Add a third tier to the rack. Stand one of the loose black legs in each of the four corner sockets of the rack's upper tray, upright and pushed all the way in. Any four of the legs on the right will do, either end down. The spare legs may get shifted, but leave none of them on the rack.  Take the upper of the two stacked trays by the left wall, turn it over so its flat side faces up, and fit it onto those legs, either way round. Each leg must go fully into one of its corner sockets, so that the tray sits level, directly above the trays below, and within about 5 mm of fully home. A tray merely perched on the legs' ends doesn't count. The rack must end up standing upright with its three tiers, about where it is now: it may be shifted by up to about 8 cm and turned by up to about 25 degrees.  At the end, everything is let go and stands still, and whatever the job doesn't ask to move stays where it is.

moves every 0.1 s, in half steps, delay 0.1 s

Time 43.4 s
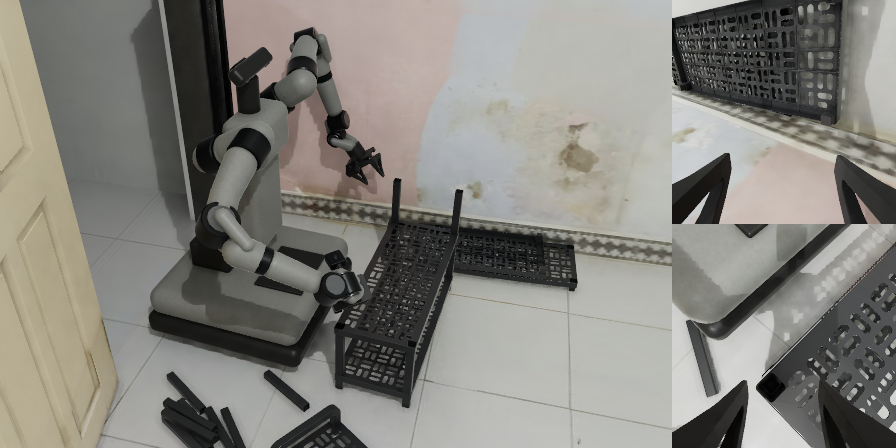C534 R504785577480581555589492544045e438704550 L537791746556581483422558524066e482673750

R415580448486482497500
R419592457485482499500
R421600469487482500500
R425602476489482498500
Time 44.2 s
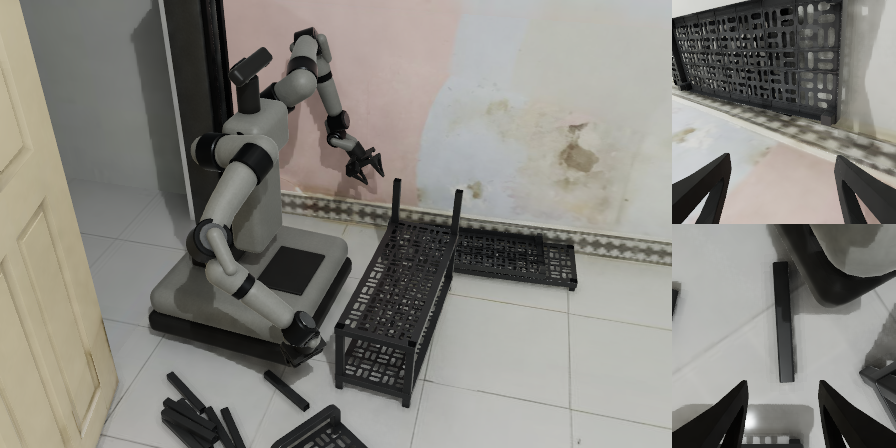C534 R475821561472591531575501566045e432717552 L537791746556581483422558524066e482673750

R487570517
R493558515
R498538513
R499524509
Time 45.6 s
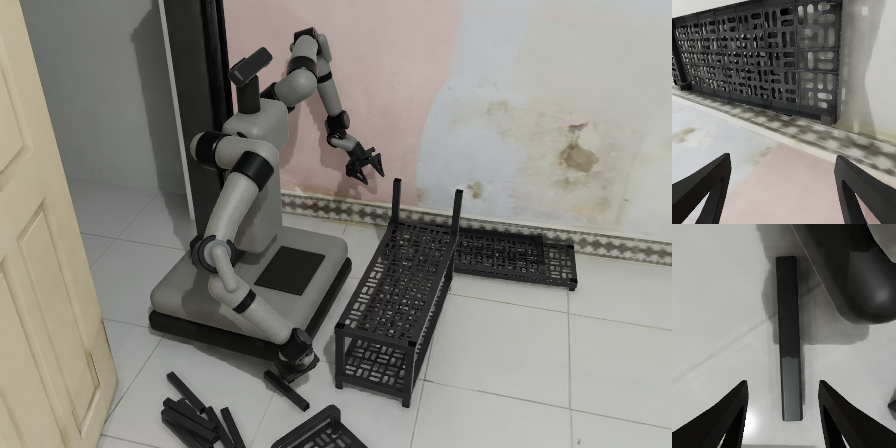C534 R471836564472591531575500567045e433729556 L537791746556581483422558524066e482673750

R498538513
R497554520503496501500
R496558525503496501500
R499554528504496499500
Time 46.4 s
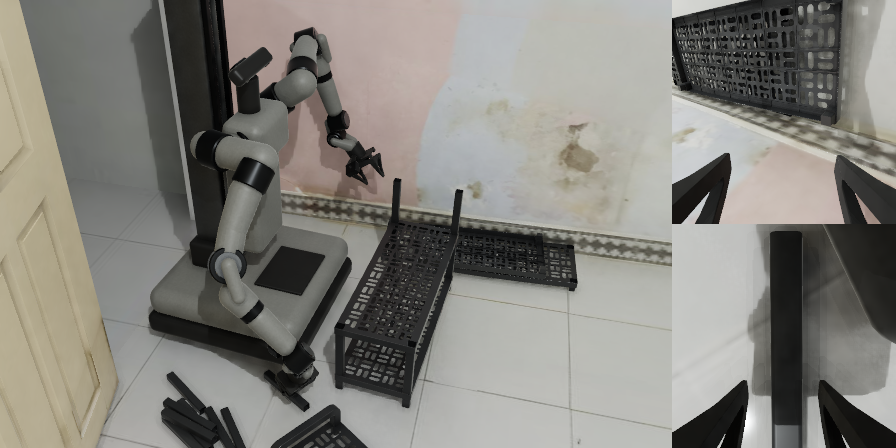C534 R470853567471591529572500569045e438743565 L537791746556581483422558524066e482673750

R497530514
R498522513
R501510508501498502465
R502502506501498502465
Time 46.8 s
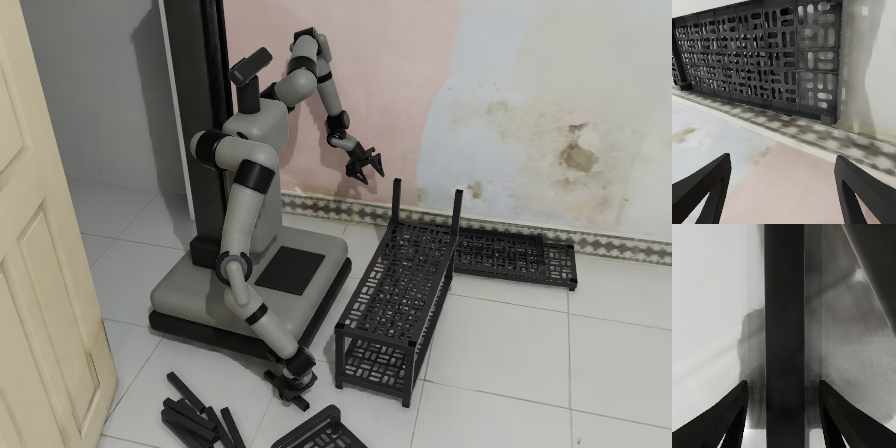C534 R469859569471591530572500569039e441747568 L537791746556581483422558524066e482673750

R501498504500500500478
R503498503500500500490
R503498503502500499490
R503500501500500500490
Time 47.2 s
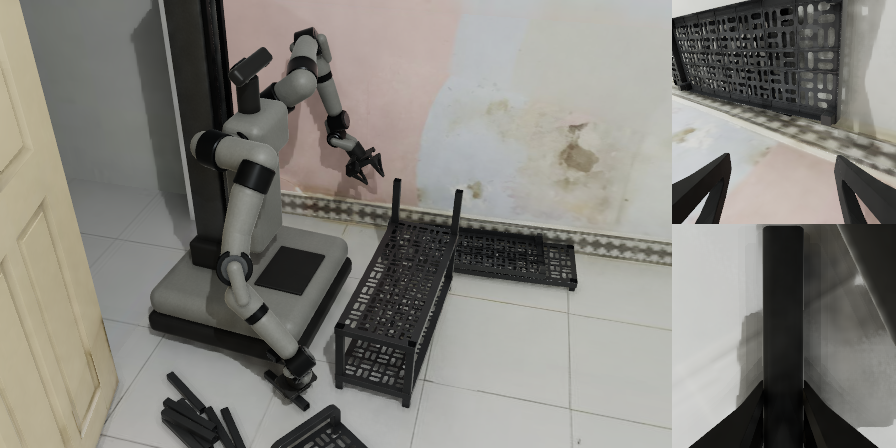C534 R469859569471591530572500569022e441747569 L537791746556581483422558524066e482673750

R501500502
hold
hold
hold
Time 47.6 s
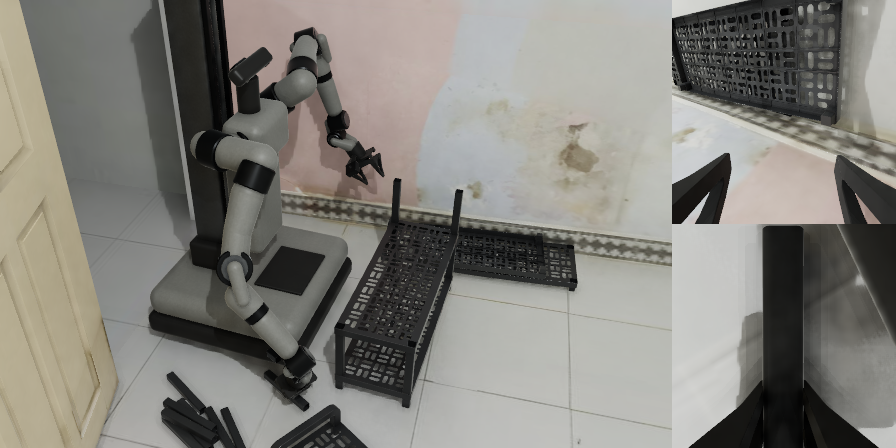C534 R469859569471591530572500569022e441747568 L537791746556581483422558524066e482673750

R499492498
R497486492
R493466481
R487450469
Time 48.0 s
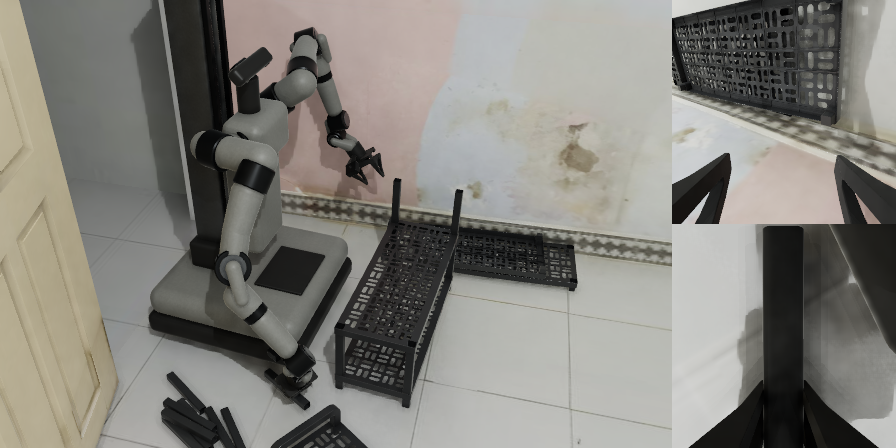C534 R470856569471591531572499569022e440745567 L537791746556581483422558524066e482673750

R485422469
R486406473
R503386473491496493490
R516378462484496485490
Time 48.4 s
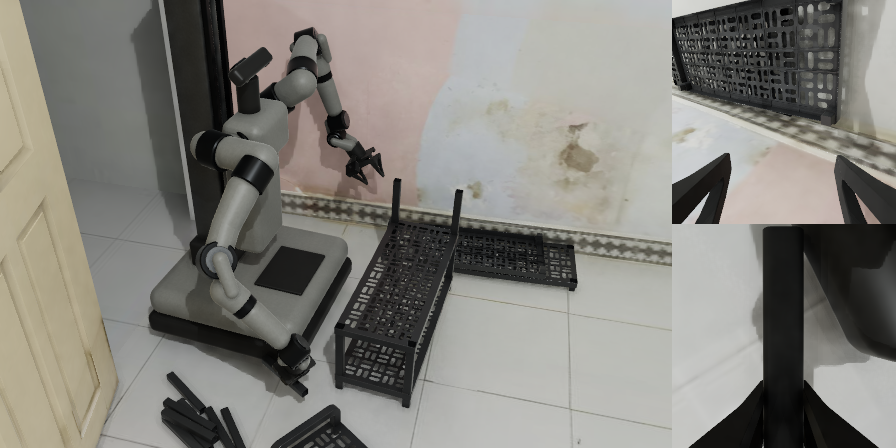C534 R469841568473591532572497569022e432732558 L537791746556581483422558524066e482673750

R536380457475492473490
R553388453469490462490
R562392454465488455490
R561394452464488453490
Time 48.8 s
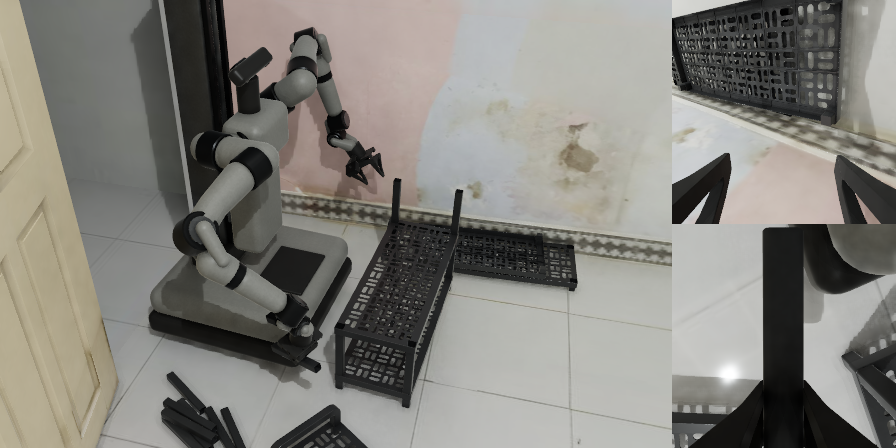C534 R479818563493598516567493574022e426707550 L537791746556581483422558524066e482673750

R565394455464486453490
R570394458463486452490
R573398467465486451490
R573404473465486451490
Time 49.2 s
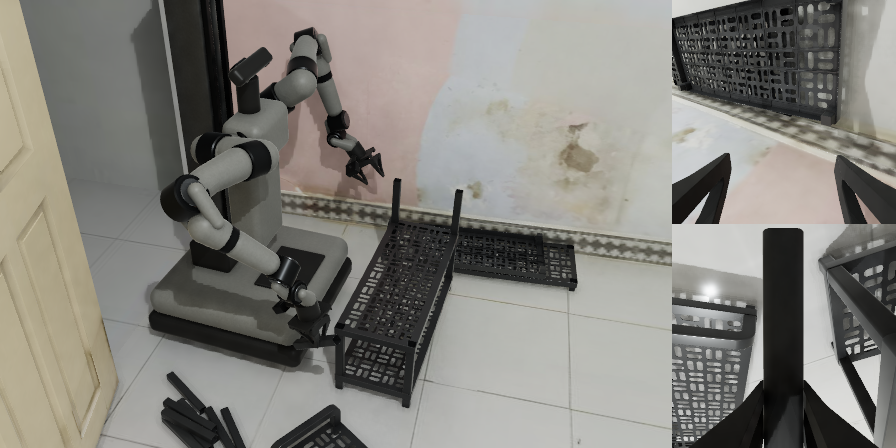C534 R494797556527596494557489581022e423686551 L537791746556581483422558524066e482673750

R576414487465486451490
R579420501465486451490
R580438522468488452490
R578454533468488454490
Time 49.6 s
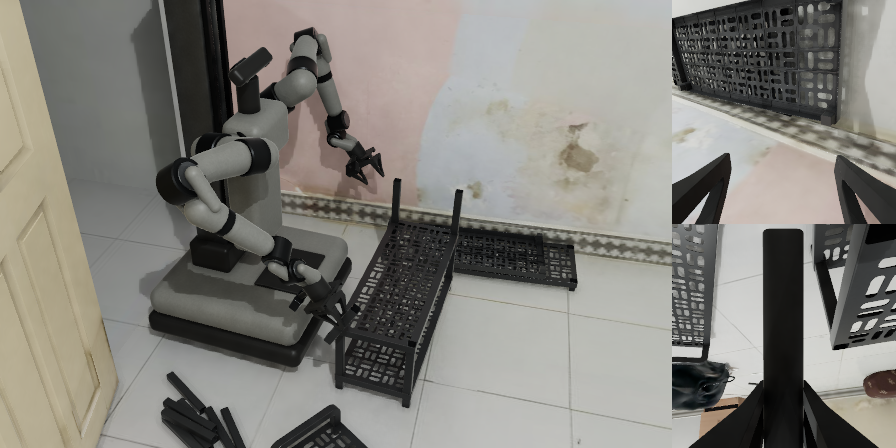C534 R511780555560577477545492589022e421680553 L537791746556581483422558524066e482673750

R568478548475490460490
R562488554479490465490
R550492544483492470490
R544490533485494476490
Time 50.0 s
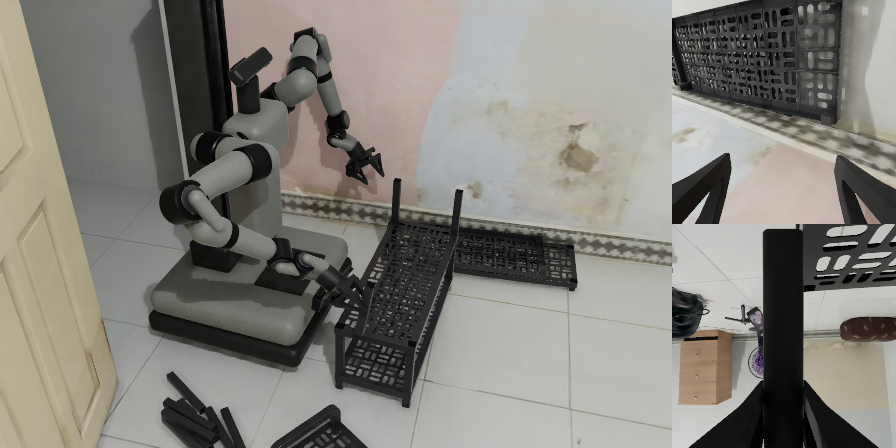C534 R524775564579553471537497593022e422691551 L537791746556581483422558524066e482673750

R529492515489498483490e514532503
R520494510494498489490e517514505
R520484501493498492490
R528468494494498489490
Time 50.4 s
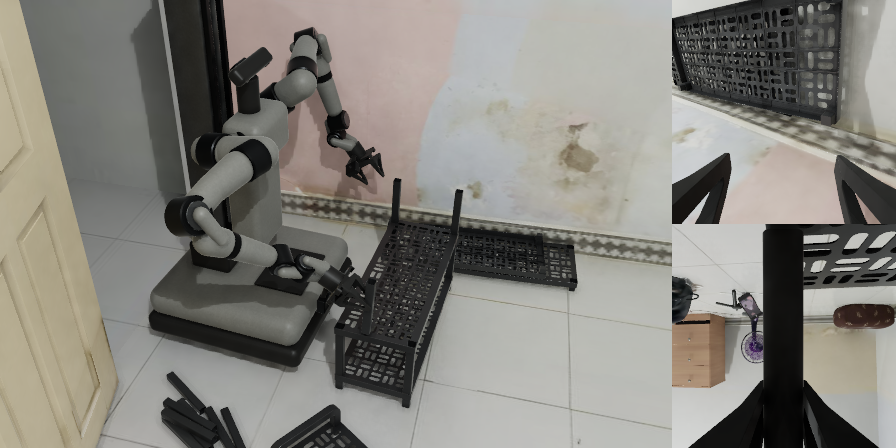C534 R527776568583546470535499594022e423699551 L537791746556581483422558524066e482673750

R508490497
R501496497
R503496497
R503496497
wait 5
R508500497
R515502495
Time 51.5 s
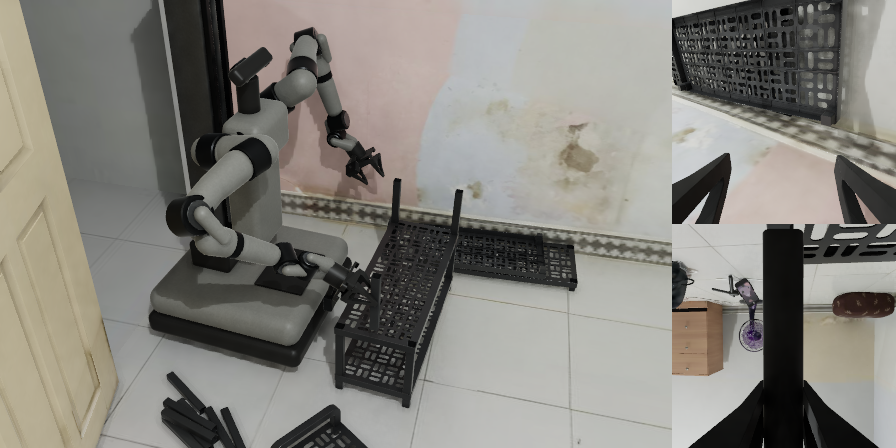C534 R529773568585543469534499594022e424699551 L537791746556581483422558524066e482673750

R532506488503500501490
R545508484505500502490
R565504479507500502490
R575506479510498503490
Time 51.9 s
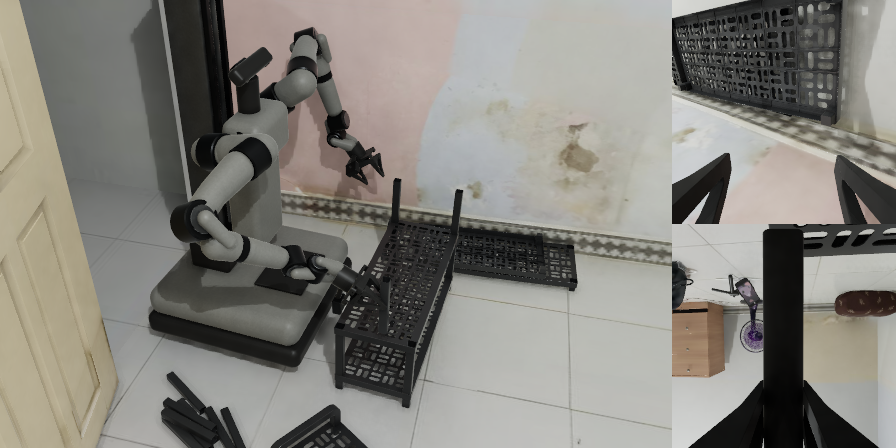C534 R536774564585543469535497594022e427702550 L537791746556581483422558524066e482673750

R573506480508498504490e543528501
R564508483507498502490e542524504
R548510491
R532520499505498502490
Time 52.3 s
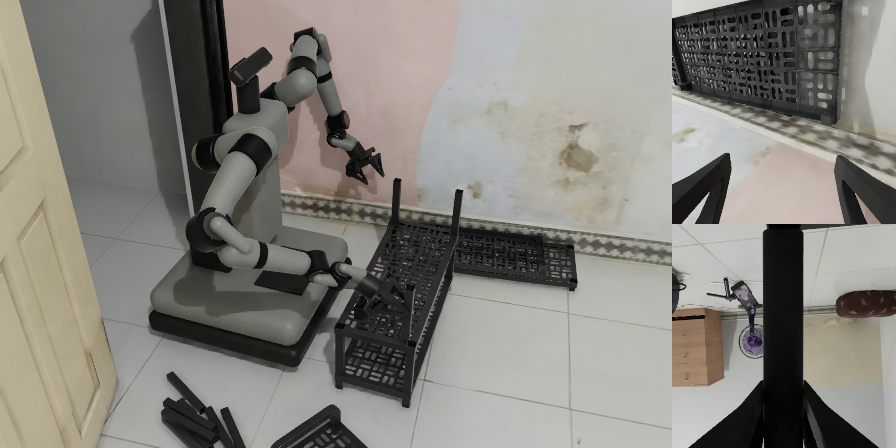C534 R550775559585545471535494594022e434708551 L537791746556581483422558524066e482673750

R514522503
R504520505
R499512504
R499510503
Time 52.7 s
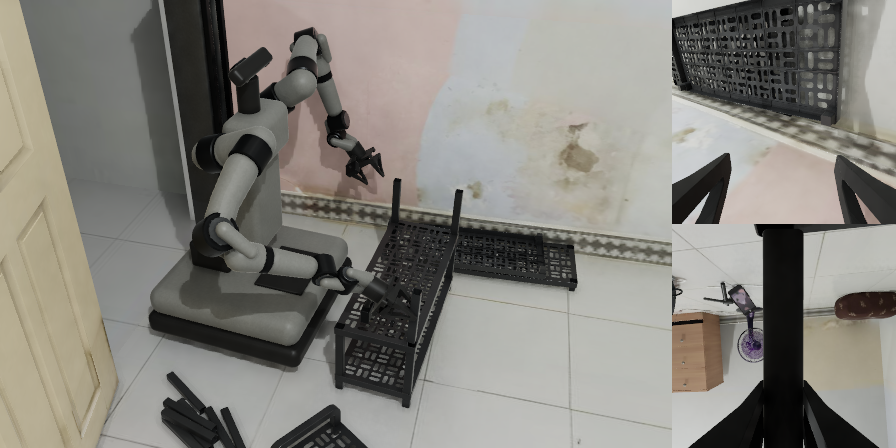C534 R553777559584546472535493593022e436711551 L537791746556581483422558524066e482673750

R499504503
R499504503
R499504503
R499504503
R499504503
hold
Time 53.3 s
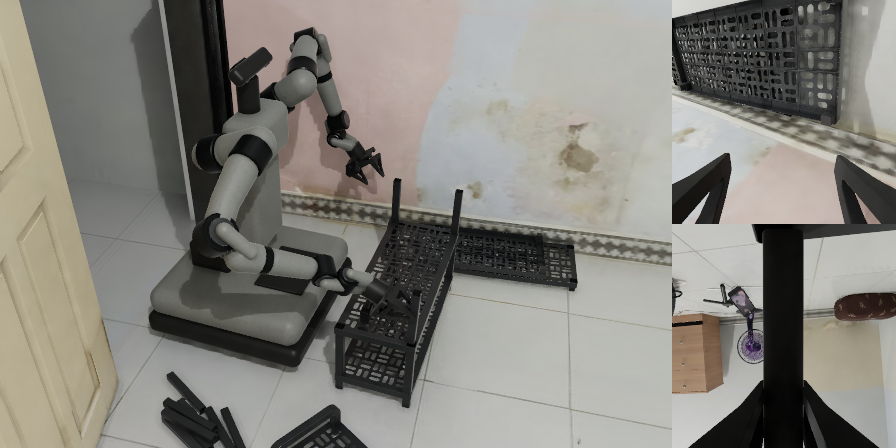C534 R552778559584546473535493594022e436712551 L537791746556581483422558524066e482673750

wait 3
R500506500
R500510500
R500508500
R499504498
R498504494
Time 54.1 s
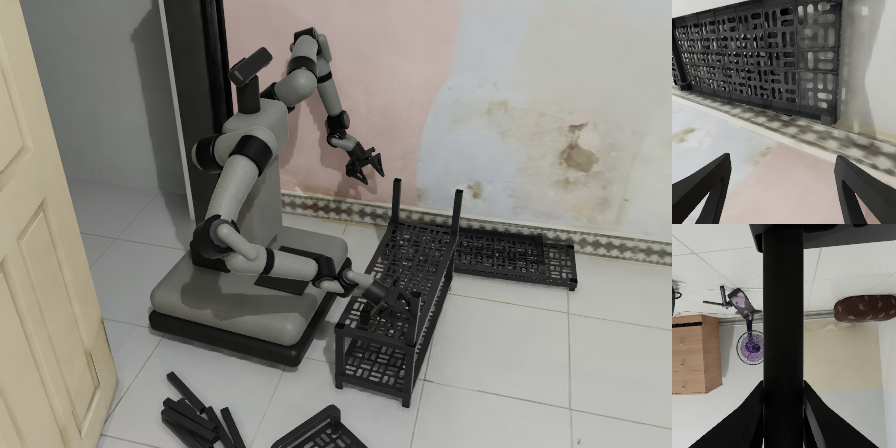C534 R552780559584547473534493594022e437713552 L537791746556581483422558524066e482673750

R497506492
R497508491
R497512492498502501490
R498514501496502499490
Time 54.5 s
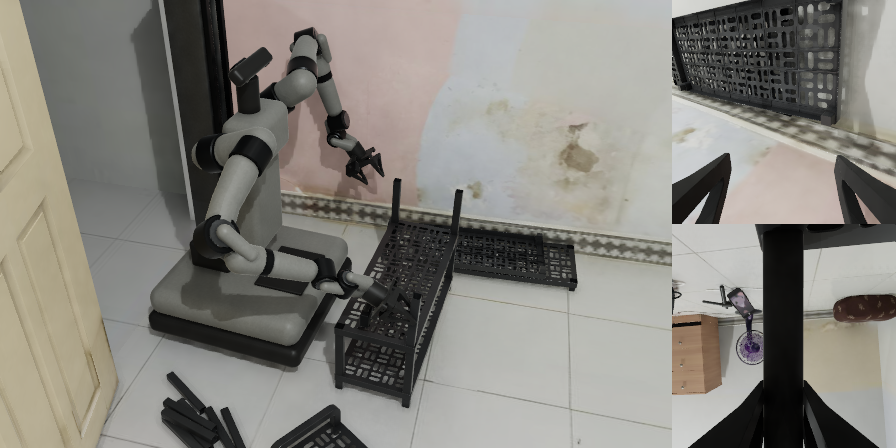C534 R553780558584546473534493594022e437713552 L537791746556581483422558524066e482673750

R499514504495502498490
R499512504493502498490
R499510504493502498490
R499508504495502498490
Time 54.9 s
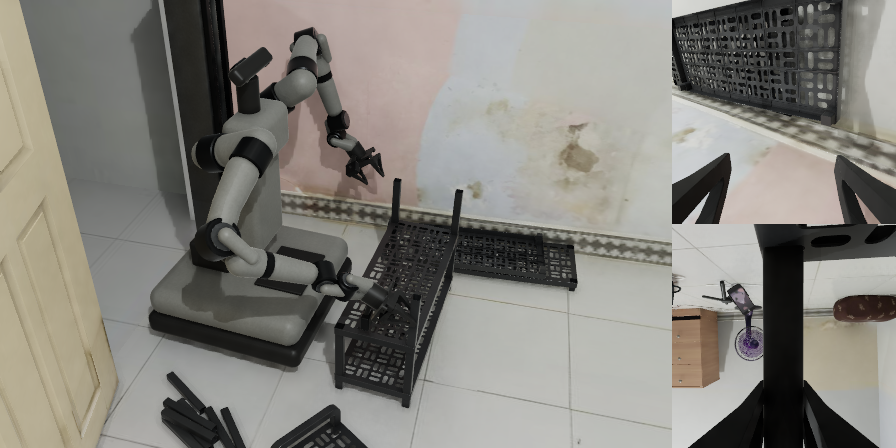C534 R553782559585544471533497594022e437715552 L537791746556581483422558524066e482673750

R499510503495502498490
R497510503
R499510503
R498512501
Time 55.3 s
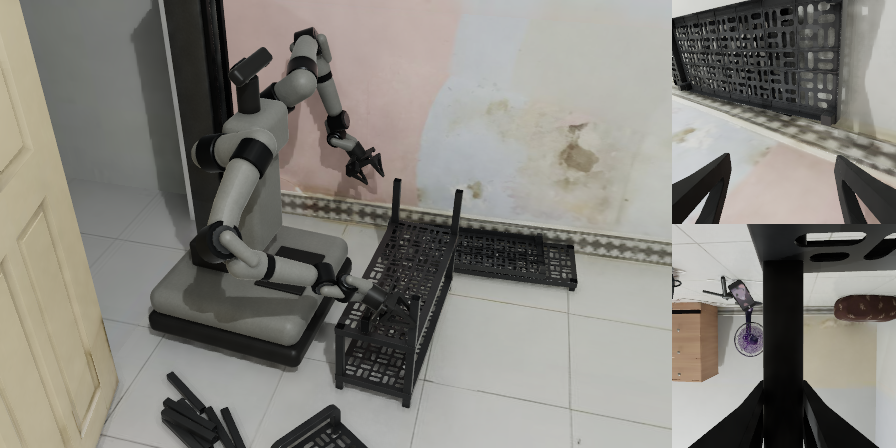C534 R553784559585542470534500594022e437717553 L537791746556581483422558524066e482673750

R498512501
R496512499e509494501
R496512499e509494501
R494512500
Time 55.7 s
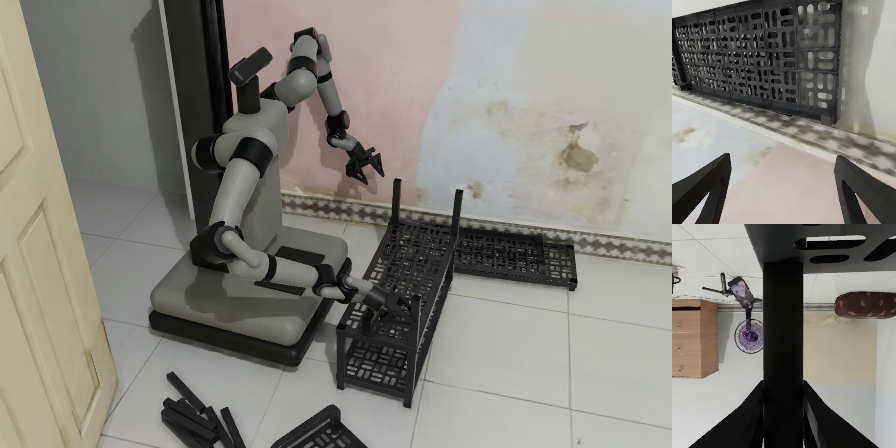C534 R554784559586541469534500594022e438717553 L537791746556581483422558524066e482673750

R494510500
R494510500
R494510500
R494510500
R494510502
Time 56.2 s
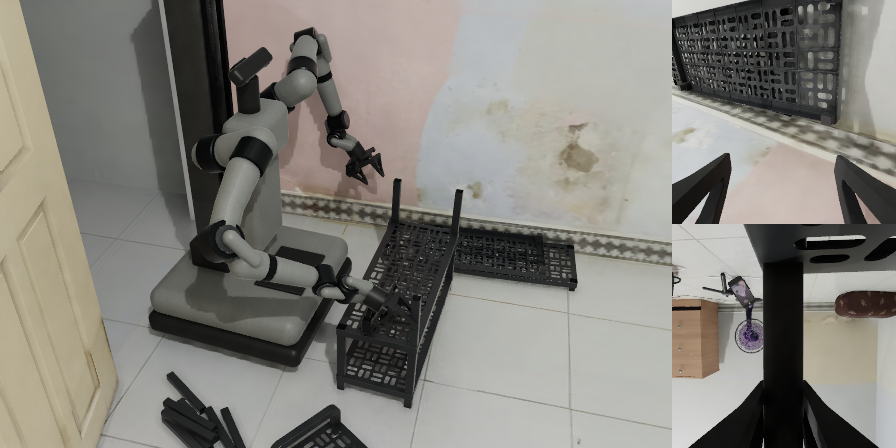C534 R554784559586541469534499594022e439717553 L537791746556581483422558524066e482673750

R494508502501500502525
R494508502501500502525
R496506501500500500518
R507490495
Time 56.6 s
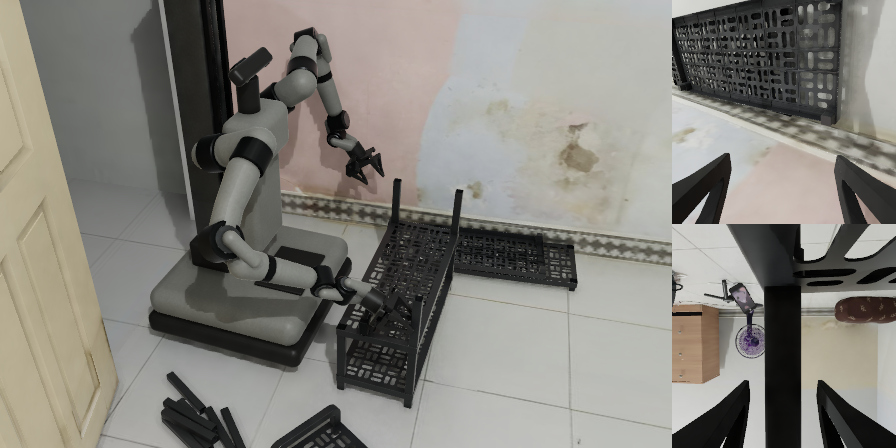C534 R552787560585543470534499594044e439717553 L537791746556581483422558524066e482673750

R508488497
R506490498
R504492499
R504492499
R504494499
R502496499
hold
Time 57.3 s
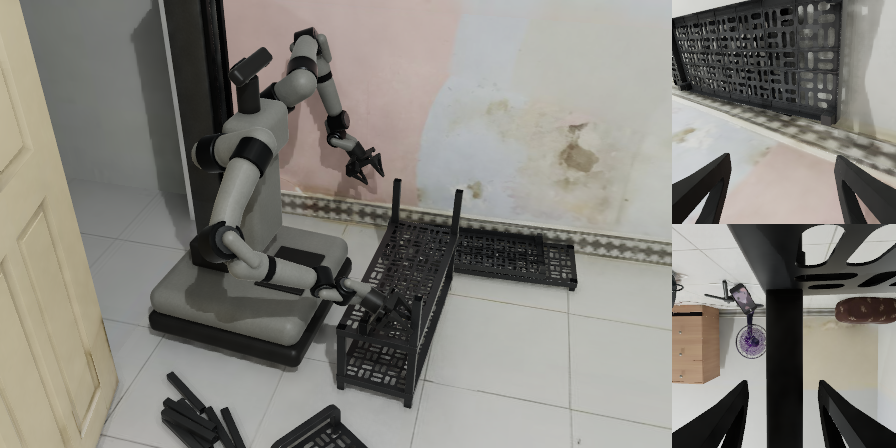C534 R552787560585543469534499594045e438717553 L537791746556581483422558524066e482673750

hold
R494494502500498500500
R487490505500496500500
R466480512500490500500
R450474520501484502500
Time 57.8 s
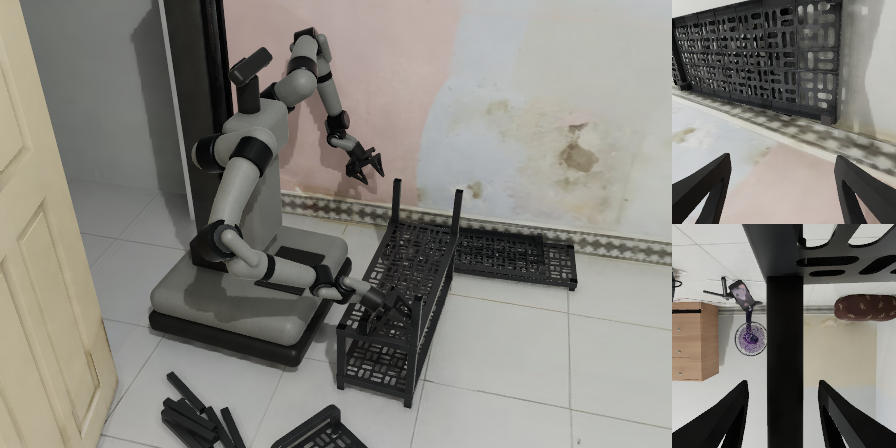C534 R551784560586542471533499595045e437715553 L537791746556581483422558524066e482673750

R418478521502484506500
R400478513502488506500
R379498501504498511500
R369516490506508517500
